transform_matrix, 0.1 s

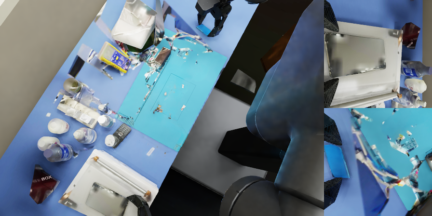R 233 -335 7, 13 20 -97, 87 -49 2, 62. L 190 458 93, 70 2 -71, 2 -100 -1, 86. Camera 161 205 869, 8 -16 -98, -88 -47 0
right matrix: 0.475 0.870 0.132 0.233 0.846 -0.493 0.203 -0.335 0.242 0.015 -0.970 0.007; gripper: 0.062
left matrix: 0.714 0.017 0.700 0.190 0.007 -1.000 0.018 0.458 0.701 -0.008 -0.714 0.093; gripper: 0.086

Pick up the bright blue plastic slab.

right matrix: 0.474 0.870 0.133 0.233 0.846 -0.492 0.203 -0.335 0.242 0.016 -0.970 0.007
left matrix: 0.708 0.017 0.706 0.192 0.007 -1.000 0.017 0.458 0.706 -0.008 -0.708 0.094; gripper: 0.080
